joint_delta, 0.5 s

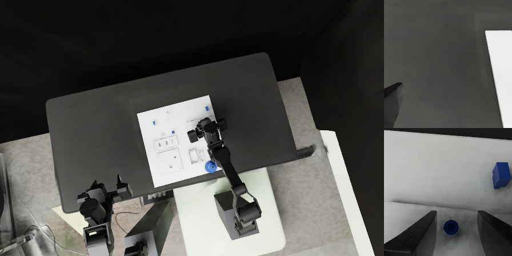R joints 7 113 69 1 0 0, 513 -185 56, 73 9 -68, 13 -99 0, 30. L joints 0 70 73 -44 1 0, 351 248 268, 76 -1 -65, 0 -100 1, 86. Camera 340 -87 1203, 14 -3 -99, -24 -97 0

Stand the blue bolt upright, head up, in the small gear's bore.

R475514494513419417494 L500500500500500500501
